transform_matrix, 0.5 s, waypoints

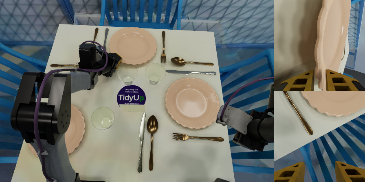R 191 -289 161, 16 -6 -98, 87 -46 17, 34. L 517 114 33, 64 -56 -52, 38 -35 86, 10. Camera 93 25 698, 38 1 -92, 2 -100 0
right matrix: 0.461 0.872 0.164 0.191 0.887 -0.459 -0.055 -0.289 0.027 0.171 -0.985 0.161; gripper: 0.034
left matrix: 0.665 0.379 0.644 0.517 0.747 -0.353 -0.563 0.114 0.014 0.855 -0.518 0.033; gripper: 0.010

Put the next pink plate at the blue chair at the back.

right matrix: 0.460 0.872 0.164 0.191 0.887 -0.458 -0.055 -0.288 0.027 0.171 -0.985 0.161
left matrix: 0.650 0.411 0.639 0.514 0.760 -0.351 -0.547 0.117 0.000 0.841 -0.541 0.026; gripper: 0.009
